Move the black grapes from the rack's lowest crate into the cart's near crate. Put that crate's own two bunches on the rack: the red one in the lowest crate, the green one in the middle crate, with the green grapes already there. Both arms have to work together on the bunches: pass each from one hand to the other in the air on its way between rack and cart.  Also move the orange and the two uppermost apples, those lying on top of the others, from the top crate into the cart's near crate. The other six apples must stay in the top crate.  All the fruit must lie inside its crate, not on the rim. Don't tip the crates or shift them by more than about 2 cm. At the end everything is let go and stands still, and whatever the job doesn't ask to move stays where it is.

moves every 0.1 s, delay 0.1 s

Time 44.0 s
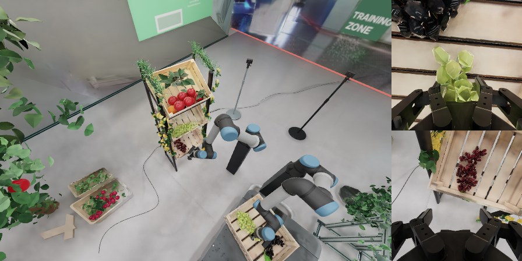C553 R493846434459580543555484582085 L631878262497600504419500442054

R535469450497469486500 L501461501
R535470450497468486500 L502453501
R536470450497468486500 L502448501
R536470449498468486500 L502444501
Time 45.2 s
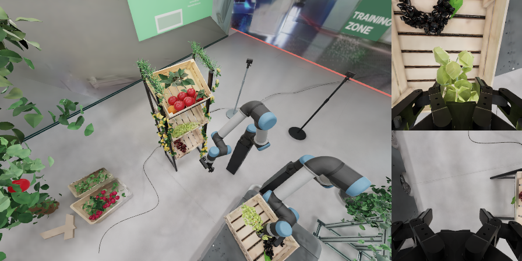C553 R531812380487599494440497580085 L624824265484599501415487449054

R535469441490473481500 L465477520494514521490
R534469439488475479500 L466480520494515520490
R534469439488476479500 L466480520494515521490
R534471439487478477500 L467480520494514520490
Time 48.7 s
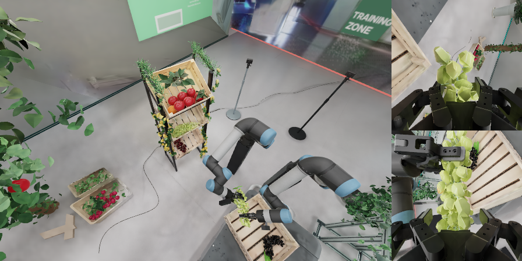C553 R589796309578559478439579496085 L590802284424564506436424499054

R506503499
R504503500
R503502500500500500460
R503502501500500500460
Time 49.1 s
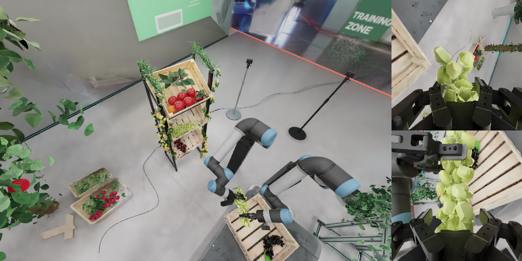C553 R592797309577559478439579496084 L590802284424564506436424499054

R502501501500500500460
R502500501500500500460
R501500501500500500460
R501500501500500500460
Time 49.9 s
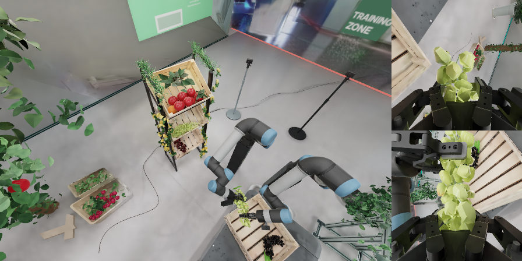C553 R592798309578559478439579496044 L590802284424564506436424499053

L500500500500500500532
L500500500500500500524
L500500500500500500512
hold
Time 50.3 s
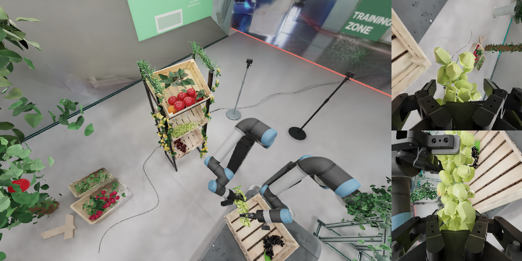C553 R592798309578559478439579496044 L590802284424564506436424499085

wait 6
L505495499
L510490499
L522481498
L530474498
L540467497
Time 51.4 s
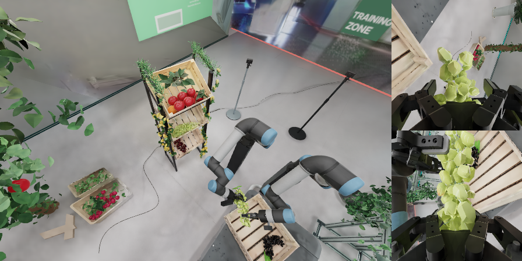C553 R592798309578559478439579496044 L595798284424564506435424498085

L544464497499501500500
R496498505502502502490 L552465496495502497500
R492495510504504505490 L557468496491504495500
R483489520507508509490 L564472496486505493500
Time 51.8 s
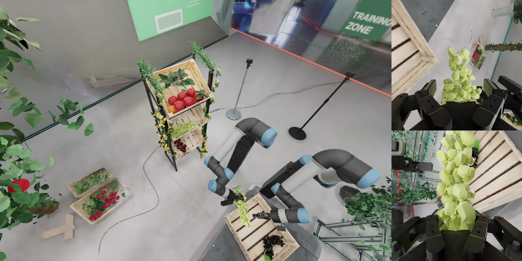C553 R591797310577560478438578498044 L611787282425566505434425502085

R478485527509510512490 L569474496484507492500
R469479538512515516490 L572475496482507490500
R464476544514517519490 L572475495482508489500
R459473550515520521490 L571476495481507490500
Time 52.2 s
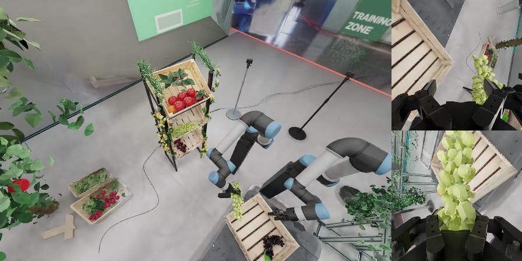C553 R583792320562574476427566516044 L635778281433574497427435521085

R457472551516520521490 L572476495482507490500
R457472554516520522490 L572477496482507490500
R457472555517519522490 L572476496482507489500
R460474558516517523490 L571477495482508490500
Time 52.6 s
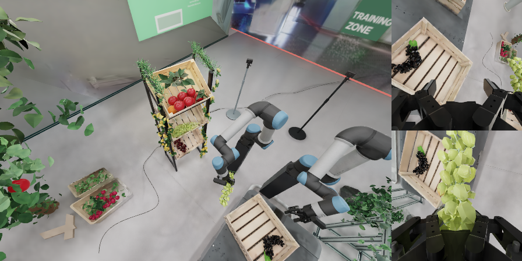C553 R568782339534592481420539546044 L660769279443581485422452541085

R461474559516516522490 L570477495482507490500
R464476563516514522490 L563480496484507491500
R464477564516512522490 L557481497485506492500
R468480567516510522490 L546485498489505494500
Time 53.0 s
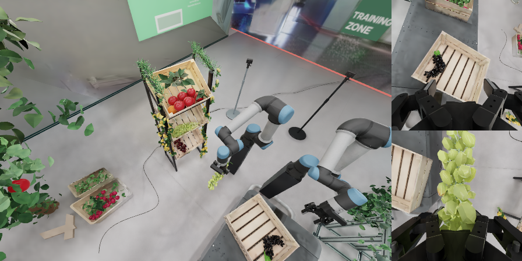C553 R554772361505600497424506565044 L684761277451582473422472556085

R469481568516508521490 L540488498490504494500
R473483570517506520490 L527492499494502496500
R474484570517505519490 L520495499495502497500
R477486571516503519490 L509498500
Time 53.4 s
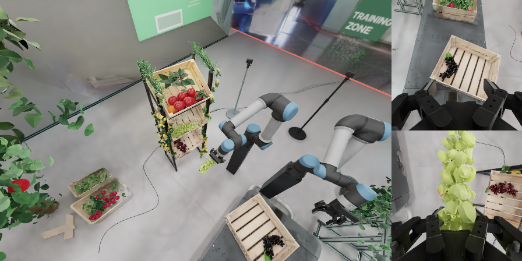C553 R543766386480596518434473570044 L697757276454582466423484562085

R478487572516502518490 L504499501
R479487573516500518490
R479487573517501518490
R479487572516501518490
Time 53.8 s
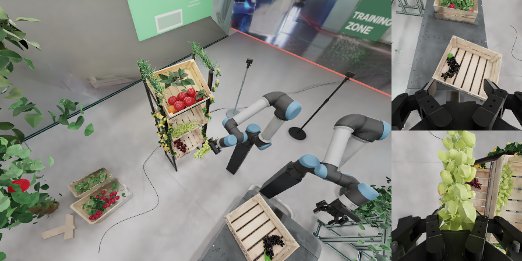C553 R536761412459584537445445563044 L698757276455582465424485563085

R479487572516501518490
R478489572515500516490
R477491572514500514490
R473496571512501510490
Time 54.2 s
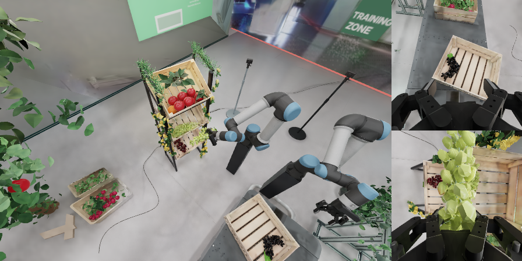C553 R528756438443564552459424550044 L698757277455582465424485563085

R470498570510501508490
R468502568508500506490
R467504566507499505490
R469505559506499503490
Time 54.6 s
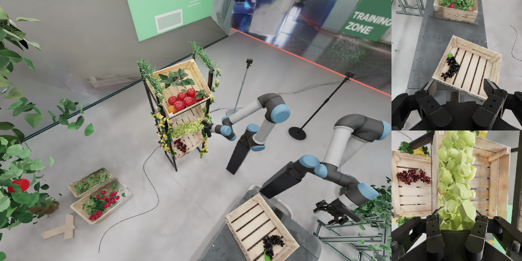C553 R517755463437551559469414540044 L698757277455582465424485563085

R472505554505500503490
R477503543504500502490
R480503537504500502490
R485501524
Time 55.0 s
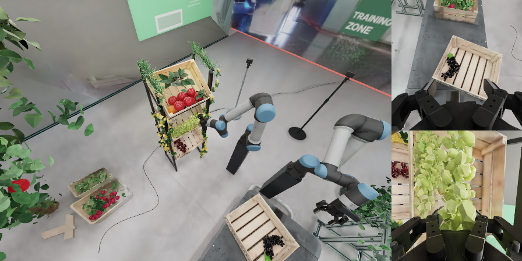C553 R508756481436545562472411535044 L698757277455582465424485563085

R489502518502500502490
R494501508
R496501504
R497500500
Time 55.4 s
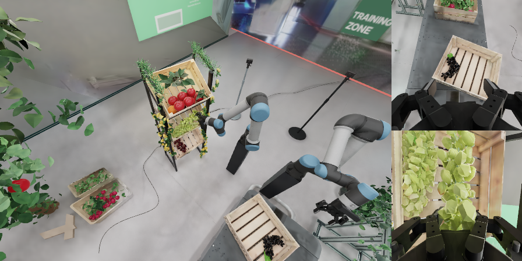C553 R505756487435542563473409533044 L698757277455582465424485563085

R497500499
R497500499
R498500499
hold
hold
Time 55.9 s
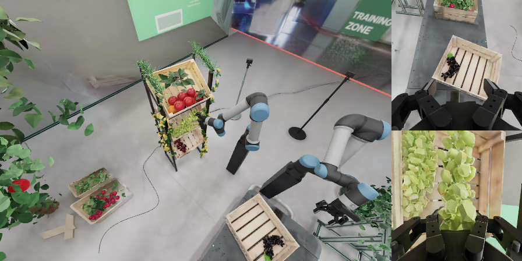C553 R505756487435542563473409533044 L698757277455582465424485563085

hold
R496505505499500499490
R494510511498500498490
R488519521496500497490
R485525528495500497490
R481529533494500496490
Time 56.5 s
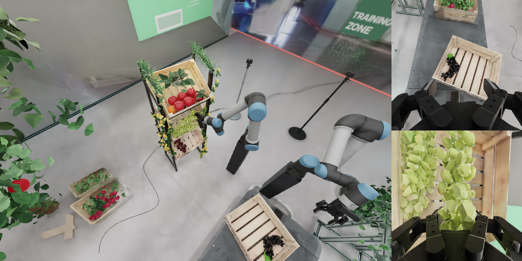C553 R502761491436545562471411535044 L698757277455582465424485563085

R482530533494500496490
R485526528495500496490
R488524522496500497490
R490522517496500497490
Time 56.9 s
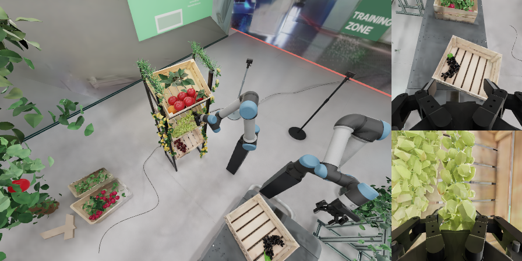C553 R496770502438552558467415541044 L698757277455582465424485563085

R491523515496500497490
R493519512497500498490
R495516509498500498490
R498509505499500499540
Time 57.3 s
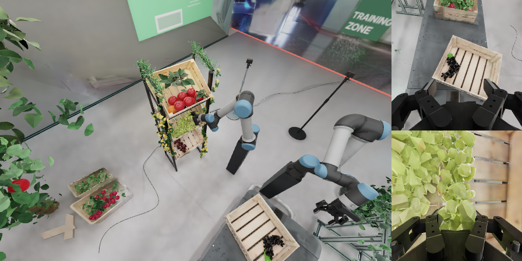C553 R493777507439556556465418545044 L698757277455582465424485563085

R499505503499500499540
R501502501500500500540
R501502500500500500534
R501502500500500500522
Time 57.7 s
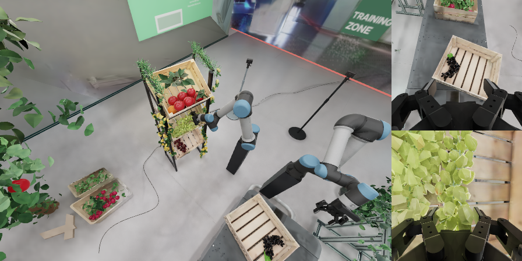C553 R492779508440557556465418545069 L698757277455582465424485563085

R501502500500500499511
hold
hold
hold
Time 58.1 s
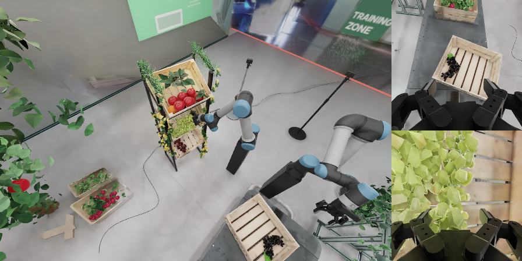C553 R492779508440557556464418545085 L698757277455582465424485563085

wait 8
R504496496
R509491492
R516484485
R520480481
R521478476501500501500
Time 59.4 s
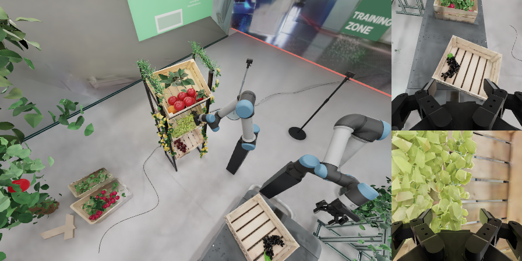C553 R495777506440557556464418545085 L698757277455582465424485563085

R520478475502500502500
R521476466505500504500
R523473459507500505500
R526471446505500506500
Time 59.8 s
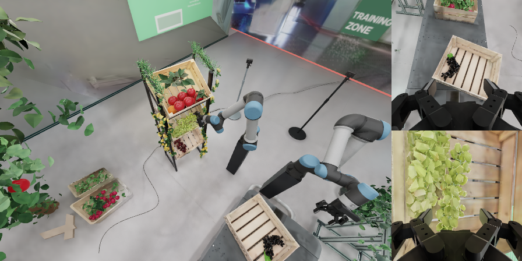C553 R504769494439554558466416542085 L698757277455582465424485563085

R528472441501500506500
R531477436489499504500
R532482435480499502500
R532486436471499500500
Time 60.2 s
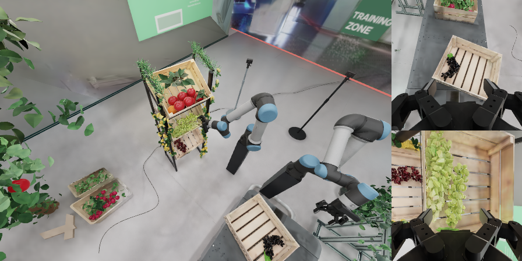C553 R514760473436552556470416545085 L698757277455582465424485563085

R530489436468499499500
R529488439466500499500
R527485441466501499500
R519469455468506500500
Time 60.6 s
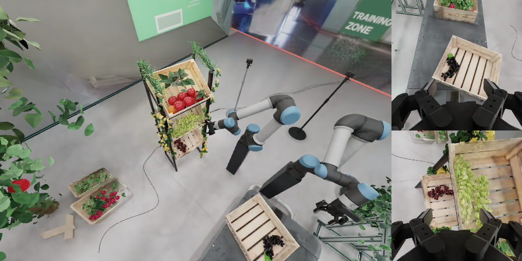C553 R525757451437571531469440574085 L698757277455582465424485563085

R511456468469510500500
R499438490473517500500
R493431503475521499500
R487424514478524499500
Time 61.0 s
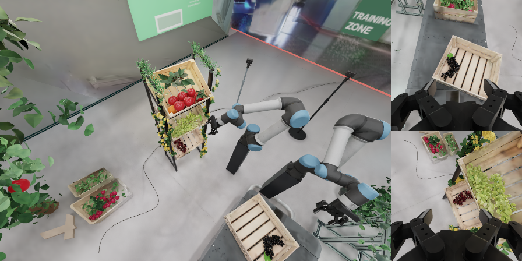C553 R529741441440579512481472594085 L698757277455582465424485563085

R487425514478524499500
R487425515479523499500
R487425515479523499500
R483428520481521499500
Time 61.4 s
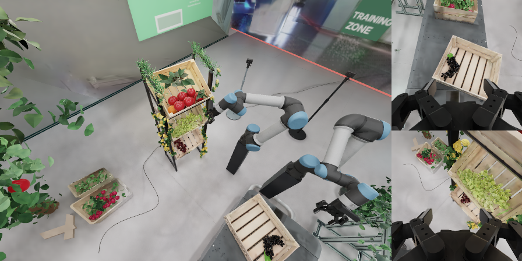C553 R524715446445583507510498600085 L698757277455582465424485563085

R479431525483519499500
R472441535489513500500
R467448541493509500500
R466461542497504500500
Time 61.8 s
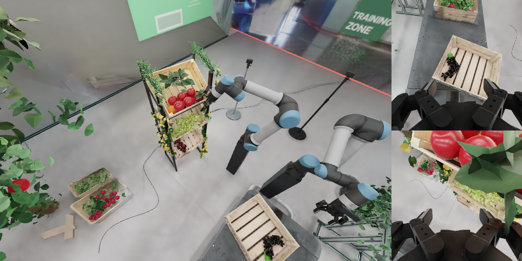C553 R516692456447585503531516594085 L698757277455582465424485563085

R468467540
R474476533
R477479529
R485485519
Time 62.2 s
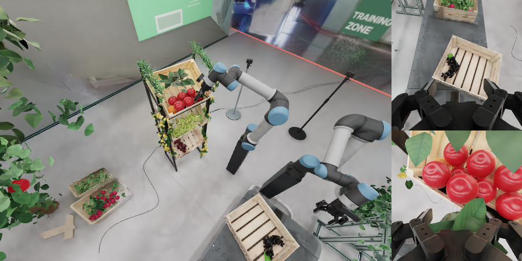C553 R505682470447585502533518593085 L698757277455582465424485563085

R489488514
R495494506
R497496503
R500498500
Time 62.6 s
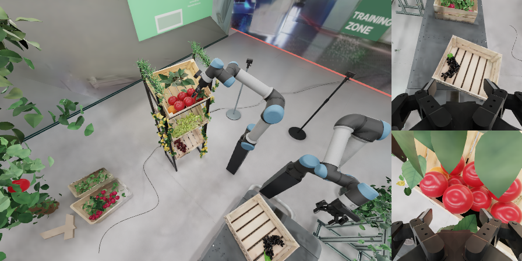C553 R502678474447585502533518593085 L698757277455582465424485563085

R500498500
hold
R500498500
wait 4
R497505501
R494511502
R488522504
R484528504
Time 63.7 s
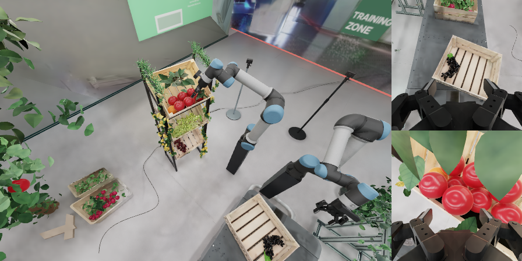C553 R500680475447585502533518593085 L698757277455582465424485563085

R482532503
R482530502
R485526501
R488522500
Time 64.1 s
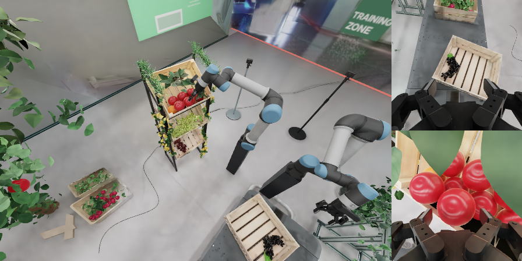C553 R494690476447585502533518593085 L698757277455582465424485563085

R492516499
R494513500
R496509500
R498507500
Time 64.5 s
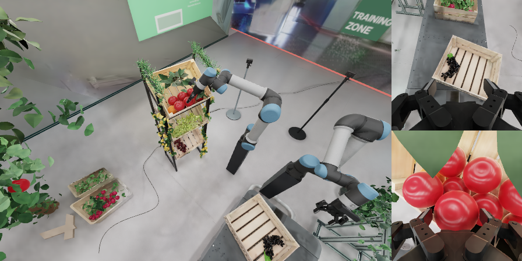C553 R491694476447585502533518593085 L698757277455582465424485563085

R499505499500500500460
R499505500500500500460
R500503499500500500460
R501500498500500499460
